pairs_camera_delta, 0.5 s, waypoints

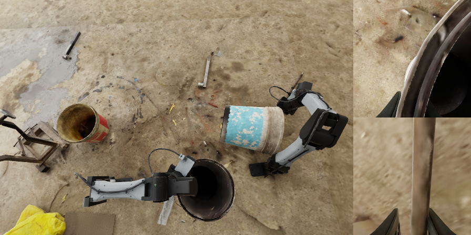R 631 -51 999, -3 18 98, 78 62 -9, 26. L 40 239 731, 40 -6 92, 83 45 -33, 17. Camera 1005, -8 -35 -93

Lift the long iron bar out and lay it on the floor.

R: position x=+2 y=+4 z=+3 rotation rx=-0.7 ry=+0.9 rz=+0.2 grip=-26 | L: position x=-3 y=+4 z=+2 rotation rx=+0.8 ry=+1.8 rz=-0.7 grip=-17
